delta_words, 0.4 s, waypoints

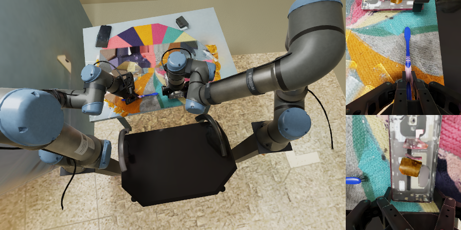R 4 981 470, -1 100 0, 98 1 20, 79. L -203 969 453, 43 90 9, 19 0 -98, 12. Camera 990, -1 94 34, 100 1 0

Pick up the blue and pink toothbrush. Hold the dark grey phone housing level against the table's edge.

R right 2 down 6 near 2 tipright 1 close 13 L right 0 tipleft 1 close 11
